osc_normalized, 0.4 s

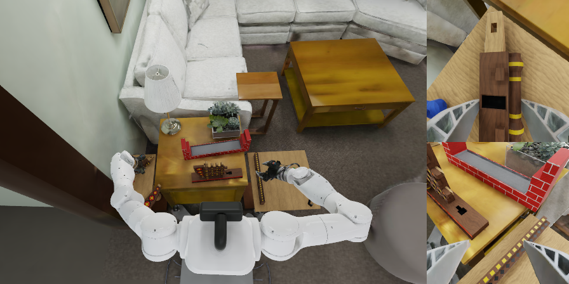R 420 -265 152, 49 54 -68, 74 -67 0, 69. L 503 502 20, 33 -3 -94, -70 -68 -22, 43. Camera -98 8 1389, 50 1 -87, 0 -100 -1

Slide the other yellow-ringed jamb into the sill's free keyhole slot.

[0.000, 0.000, 0.000, 0.000, 0.000, 0.000, -0.28, 0.004, -0.002, 0.059, 0.000, 0.000, 0.000, 1.00]
